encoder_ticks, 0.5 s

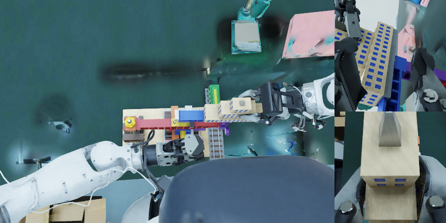R joints 63 -58 -95 -111 -23 -32 -47, 358 -155 326, 6 87 -49, 100 -5 2, 39. L joints 38 -40 -1 -109 110 19 31, 262 -41 285, 1 -100 9, -37 -9 -93, 43. Camera 170 52 1050, 26 -2 -97, -7 -100 0
2760,1390,972,789,1782,1681,1511,39,2484,1592,2041,811,3294,2268,2401,43

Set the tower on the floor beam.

2755,1376,988,778,1807,1691,1525,0,2484,1592,2041,811,3294,2268,2401,43
